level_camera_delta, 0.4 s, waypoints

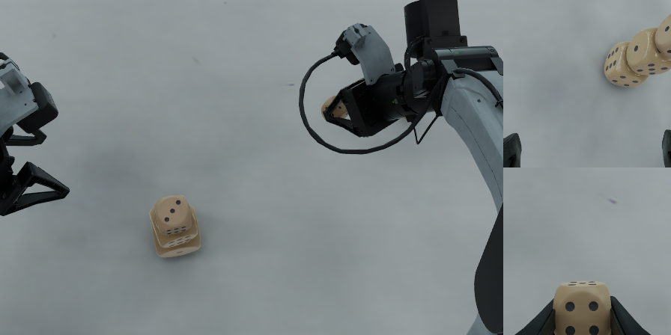R 198 884 362, -50 85 15, 76 34 56, 30. L -177 822 256, 69 72 4, 42 -36 -83, 92. Camera 972, 8 95 30, 100 -9 0

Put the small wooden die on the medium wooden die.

R455436466468525519470 L500500500500500500501
